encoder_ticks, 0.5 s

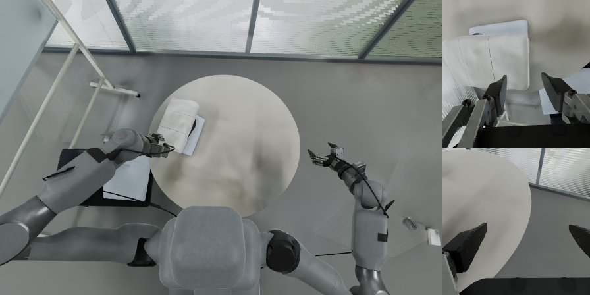R joints -129 31 102 112 60 -34 -37, 415 -463 164, 76 30 -58, 37 -93 0, 100. L joints 67 39 -48 -126 -44 20 54, 386 227 214, 33 -10 -94, -90 27 -34, 45. Camera 64 -20 1186, 31 -1 -95, 2 -100 1
586,2405,3205,3319,2733,1663,1625,100,2815,2488,1500,616,1542,2279,2664,45

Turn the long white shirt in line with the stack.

done
